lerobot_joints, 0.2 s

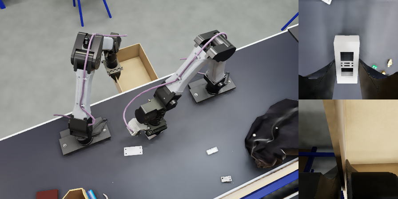R joints 145 134 83 -41 0 -36, -286 -79 -80, 3 -3 -100, 0 100 -3, 4. L joints -78 100 56 -24 -4 3, 82 -22 19, 14 -34 -93, -98 -18 -8, 35. Camera 452 -204 1118, -42 18 -89, 39 92 0
{"right_j1.pos": 144.6, "right_j2.pos": 134.4, "right_j3.pos": 83.2, "right_j4.pos": -40.8, "right_j5.pos": -0.5, "right_j6.pos": -35.7, "right_grip.pos": 5, "left_j1.pos": -78.1, "left_j2.pos": 100.5, "left_j3.pos": 55.9, "left_j4.pos": -23.9, "left_j5.pos": -3.7, "left_j6.pos": 2.9, "left_grip.pos": 41}

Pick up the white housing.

{"right_j1.pos": 144.6, "right_j2.pos": 134.4, "right_j3.pos": 83.2, "right_j4.pos": -40.8, "right_j5.pos": -0.5, "right_j6.pos": -35.7, "right_grip.pos": 0, "left_j1.pos": -84.3, "left_j2.pos": 100.7, "left_j3.pos": 56.5, "left_j4.pos": -25.2, "left_j5.pos": -2.0, "left_j6.pos": 2.0, "left_grip.pos": 0}
